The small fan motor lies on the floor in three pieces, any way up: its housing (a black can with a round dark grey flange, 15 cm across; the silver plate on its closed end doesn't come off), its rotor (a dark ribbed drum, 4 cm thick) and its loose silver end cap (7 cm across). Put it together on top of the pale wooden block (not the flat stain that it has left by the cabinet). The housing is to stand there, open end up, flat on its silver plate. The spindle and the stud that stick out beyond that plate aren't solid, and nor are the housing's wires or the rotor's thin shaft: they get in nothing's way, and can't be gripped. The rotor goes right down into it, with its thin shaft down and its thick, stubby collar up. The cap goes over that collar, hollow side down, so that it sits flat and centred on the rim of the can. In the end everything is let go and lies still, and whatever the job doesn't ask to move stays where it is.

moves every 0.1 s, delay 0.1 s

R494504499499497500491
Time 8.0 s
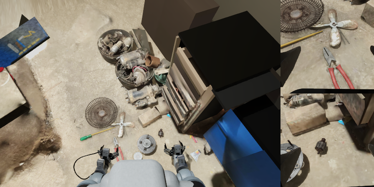C563 R554824319489559580599499514102e581747176 L446827314511561578599498487102e423746172

R489508497498494500491
R479515495496490499494
R471520494495488498500
R462525495494485498500
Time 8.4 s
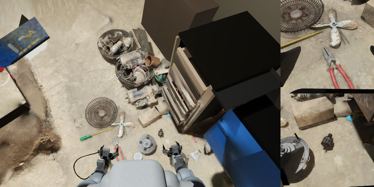C563 R548829317482563576597499524093e585748179 L446827314511561578599498487102e423746172

R457529495494482498500
R456528496494481498500
R456528495493480497500
R460523496495482497500
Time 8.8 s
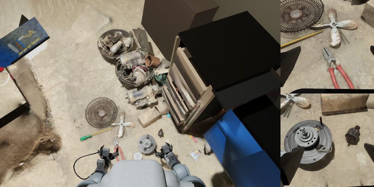C563 R531840314466570562587499548093e591755190 L446827314511561578599498487102e423746172

R465520496496484497500
R473519498496489498500
R481516504498492499500
R489512505499496499500
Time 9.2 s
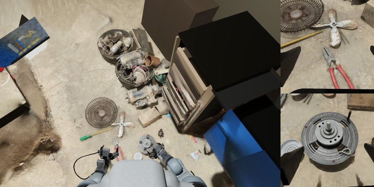C563 R518848313457575550576500565093e594762201 L446827314511561578599498487102e423746172

R494508505
R497504503
R500502502
hold
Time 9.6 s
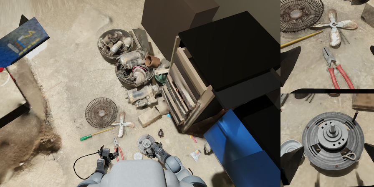C563 R515851315456575549575500567093e593764204 L446827314511561578599498487102e423746172

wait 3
R497506503
R494511506501500501500
R490517511
R489522513
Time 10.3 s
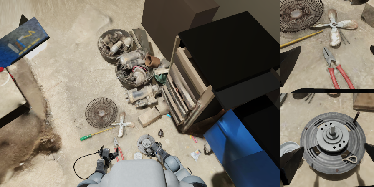C563 R514854316456575549575500567093e591766206 L446827314511561578599498487102e423746172

R488520513
R490517511
R493513508
R495509506
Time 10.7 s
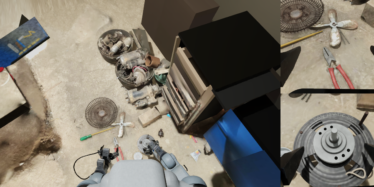C563 R510861321456575550575500567093e587771211 L446827314511561578599498487102e423746172

R497506503
R497503502
R498501501500500500460
R499500501501500500460
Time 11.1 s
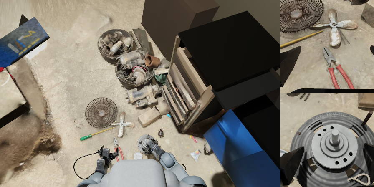C563 R508863322456575549575500567088e585772213 L446827314511561578599498487102e423746172

R500500501500500500468
R500500500500500500485
R500500500500500500485
R500500499500500500485
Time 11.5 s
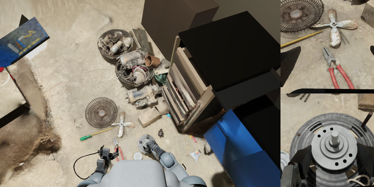C563 R508863323456575550575500567066e585772213 L446827314511561578599498487102e423746172

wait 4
R500491500500500501490 L503498501499500496492
R500482500500500503490 L506496502499500493492
R499471504501501511490 L512490506499500488494
R500465508503502518490 L519487507498501484500e488502507
R505464510503503522490 L524481510498501480500e487505509
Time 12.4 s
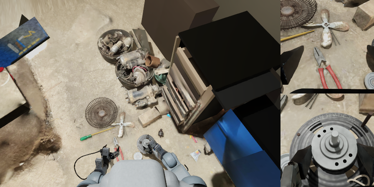C563 R508857322448570550575508566066e587770211 L451825314520561576598483488094e423747173

R507464509502503525490 L529478511498501478500
R508465511502503526490 L530477512498501477500
R510467511502504525490 L531478512497501476500
R511467511502504524490 L529479512497501477500e491512514
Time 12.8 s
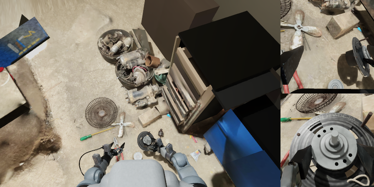C563 R509842325429546553569534564066e590768208 L464817318542554573586451487094e420751176

R510466511502503525490 L528480512497500477500e487511516
R509465512502503526490 L530482509497501477500
R510464515502504526490 L532482509497502477500
R510461516502504526490 L531482510496501476500e493513518
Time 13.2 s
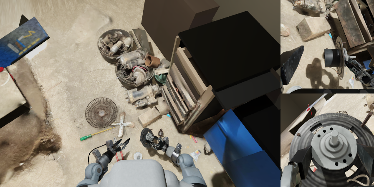C563 R513829328420516557555557561066e588769209 L476808322559539571563423490094e419756182

R510459515502504526490 L531481511496501476500e488512520
R510454516503504526490 L532484509496502477500
R510451516502504526490 L533482509497501476500
R509451515502503523490 L529484509497501479500e497512518
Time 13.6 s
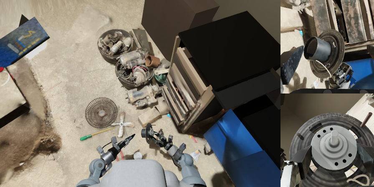C563 R516812333423486562534573559066e582773212 L489799326571519568532405494094e418761189

R507452513502502521490 L525487507497501481500e488509519
R506458510502501517490 L519491505498501486500
R504463508503501514490e501501504 L515495503498501489500
R503474506502501510490e506500505 L509496502499501492500e488502512
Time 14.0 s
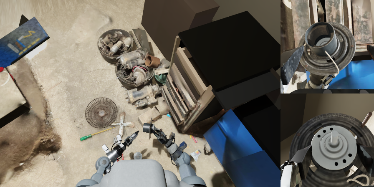C563 R519797337431466564515580558066e578775213 L498793329574503567507400497094e418765194

R499483502502500506490 L505499501499500495500e480499512
R500489501502500503490 L503502499
R501490501 L502500499
R500491501
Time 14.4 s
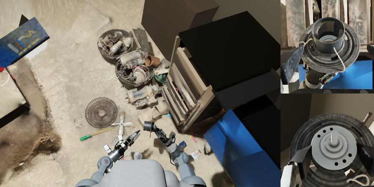C563 R520794338434461565510581558066e579775213 L500792329574500567501400498094e414766197

R500491501
R500491501
R501491501
R501494501
R500497501
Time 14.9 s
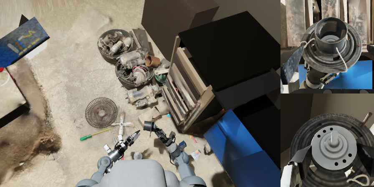C563 R520792338434460564509580559066e579775213 L500792329574500567501400498094e414766198

R500497501
R501497501
R501498501
R501498501 L506502504
R501498501 L512503509
R501498501 L519504514
R501498501 L522503517e505513521
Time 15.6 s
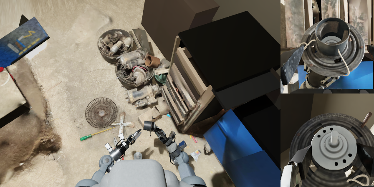C563 R520792338434460564509580560066e579775214 L503793332574500567501400498094e416768200

L520501517e501511522
L518501514
L514501511
L511501508
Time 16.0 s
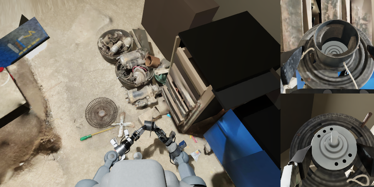C563 R520792338435459564509580560066e579775214 L511793338574499567501400498094e418772207

L506502504e497502509
L503502502e494500507
L502502500500501500460
L501502500500500500460
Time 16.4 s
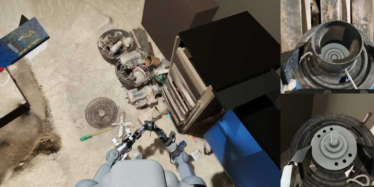C563 R520792338435459564509580560066e579775214 L513793340574499567501400498089e418773210

L501502500500500500468
L501502499499500500487
L501502499499500500488
L501502499500500500488
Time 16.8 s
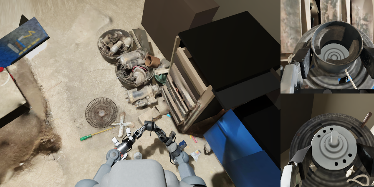C563 R520792338435459564509580560066e579775214 L513793340574499567501400498065e418773210

L500502499
L500502499
L501502499
L501502499
L501502499
L501502499
L500502499
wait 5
R499500500500500500520
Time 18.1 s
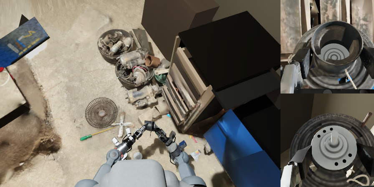C563 R520792338435459564509579560066e579775214 L513793340574499567500400498065e418773210

R499500500500500500520
R500500500500500500515
R500503499 L501495501
R500504499 L501494501
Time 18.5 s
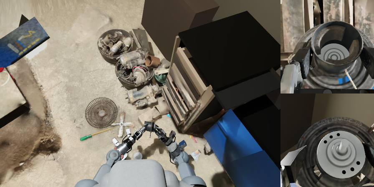C563 R520790338435458563509579561084e579775214 L513795340574500567501400499065e418773210

R500504499 L501494501
R500504499 L501494501
R505508495 L501494501
R510511490 L501495501
R520520489493500499500 L498499502501501503490
R527528492487501499500e519488488 L494503503502501506490
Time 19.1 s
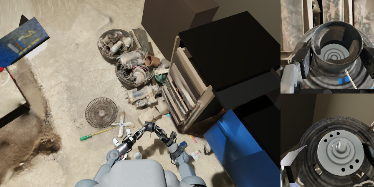C563 R522791336435458563508579560085e580774213 L513795339575501567502400499065e418773211

R526533501484501498500 L497510512505502512490
R521534508483500498500 L502516521506504516490
R518528509485501498500 L504523530507504520490
R516524506488500497500 L505527533508505523490
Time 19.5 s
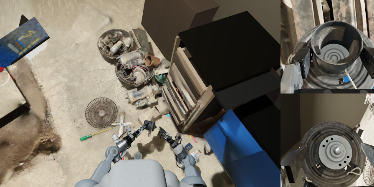C563 R532802338435473571509590543085e586771211 L513802345576512564522403493065e415774217

R510517502492499497500 L505526531508505524490
R508511502495500497500 L505524530508504524490
R504507500497500498500 L505522528509504523490
R503506498 L506520526509504523490
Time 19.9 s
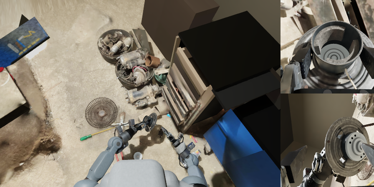C563 R535805340434480573511593535085e588770210 L514815356572533561554418480065e414777233

R502507498 L506519526508504523490
R502507498 L506517526508505523490
R502507498 L505517527509504523490
R502507498 L505517527509504523490
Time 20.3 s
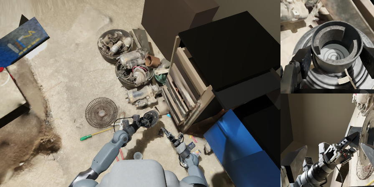C563 R535805340434481573511593534085e589770210 L515824366561549562577446467065e416778246

R502508498 L506519526509504523490e508496539
R502508498 L505519527510504524490e509495541
R502506498 L504518524509504521490
R501505499 L504517520507504519490
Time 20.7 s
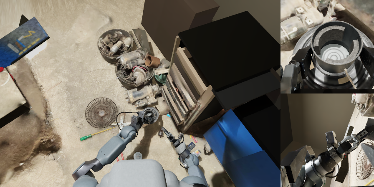C563 R535806340434481573511593534085e589770210 L517833376546560566588479457065e420777260

R501505499 L501519515506502514490
R501505499 L500520511505501510490
R501505499 L499517506502501506490e503496514
R501505499 L499510505e499495512
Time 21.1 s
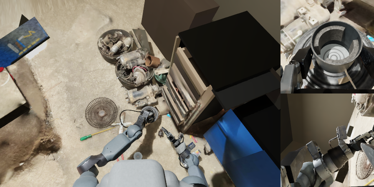C563 R535806340434481573511593534085e589770210 L518842379537563568588498453065e424776267

R501504499 L498500507
R501502499 L497498506
L498497504
L498497505
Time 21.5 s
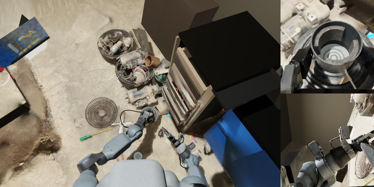C563 R536807340434482573511594533085e589769210 L518844380537564568588499452065e424775270

L499496505
L499496505
L499496504
L499496504
L498498505503499499490
L498499506504499498490
L497502504
L497503503
L499501503
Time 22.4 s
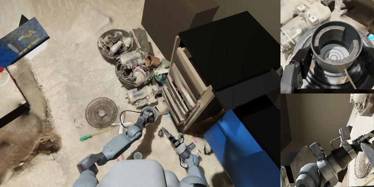C563 R536807340434482573512594533085e589769210 L518845380538561569588499453065e424775269

L499500503
L500499503e498497506
L500500503e498497507
L499499505
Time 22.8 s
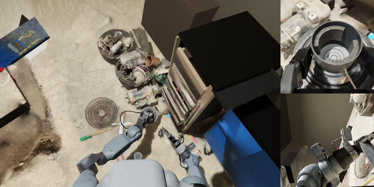C563 R536807340434482573512594533085e589769210 L518846380538561569588499453065e424775270

L498499505
L497500504
L497501504
L497502504
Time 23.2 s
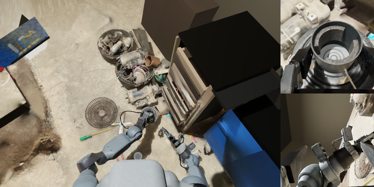C563 R536807340434482573512594533085e589769210 L518846380538561570588499453065e424774271

L497503503
L497504503
L500500500500500500490
L500500500
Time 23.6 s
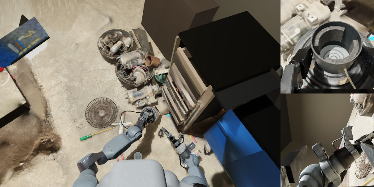C563 R536807340434482573512594533085e589769210 L518846381538560570588499453065e424774271

hold
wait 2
L500500500500500500521
L500500500500500500521
L499501501500500500516
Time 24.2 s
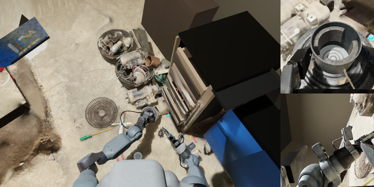C563 R536807340434482573512594533085e589769210 L519846381539560570588499453074e424774271

L498501501
L497502501
L497502501
L497502501
R499505500498501496485 L496495499
